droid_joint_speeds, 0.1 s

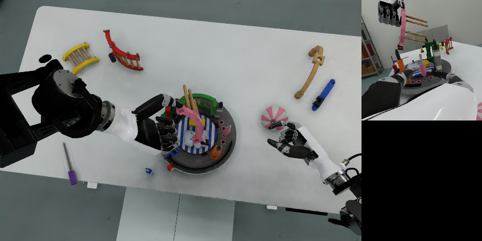R joints 19 -58 29 93 -34 2 24, 372 -208 89, 19 98 9, 96 -17 -22, 30, tips -26 134 201, -32 180 214, -39 127 163, -60 130 156, -82 134 150. L joints -119 38 38 -97 -115 25 33, 374 23 225, 65 -74 -18, -39 -13 -91, 20, tips 28 117 189, 30 174 200, 37 127 148, 58 132 142, 80 136 135. Camera 184 -1 773, 29 4 -96, 9 -100 -1

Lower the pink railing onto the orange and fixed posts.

[0.00, 0.00, 0.00, 0.00, 0.00, 0.00, 0.00, 0.63, 0.000, 0.000, 0.000, 0.000, 0.000, 0.000, 0.000, 0.000, 0.000, 0.000, 0.000, 0.000, 0.000, 0.000, 0.000, -0.15, -0.01, 0.19, -0.12, -0.54, 0.29, 0.02, 1.00, 0.000, 0.000, 0.000, 0.000, 0.000, 0.000, 0.000, 0.000, 0.000, 0.000, 0.000, 0.000, 0.000, 0.000, 0.000]
